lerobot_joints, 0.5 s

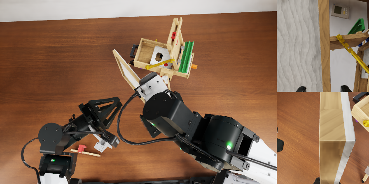R joints 59 73 89 -62 21 18, 219 -5 341, 64 36 -68, 53 -85 5, 8. L joints -8 44 17 33 50 74, 238 84 279, 53 -85 7, -15 -17 -97, 27. Camera 27 32 896, 37 -2 -93, -5 -100 0
{"right_j1.pos": 59.4, "right_j2.pos": 73.3, "right_j3.pos": 88.7, "right_j4.pos": -62.4, "right_j5.pos": 21.1, "right_j6.pos": 17.5, "right_grip.pos": 8, "left_j1.pos": -7.7, "left_j2.pos": 44.1, "left_j3.pos": 17.2, "left_j4.pos": 32.8, "left_j5.pos": 49.6, "left_j6.pos": 73.7, "left_grip.pos": 28}

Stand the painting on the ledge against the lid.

{"right_j1.pos": 59.0, "right_j2.pos": 73.8, "right_j3.pos": 93.5, "right_j4.pos": -62.6, "right_j5.pos": 21.3, "right_j6.pos": 17.2, "right_grip.pos": 0, "left_j1.pos": -5.0, "left_j2.pos": 45.3, "left_j3.pos": 19.1, "left_j4.pos": 32.0, "left_j5.pos": 53.0, "left_j6.pos": 68.2, "left_grip.pos": 30}
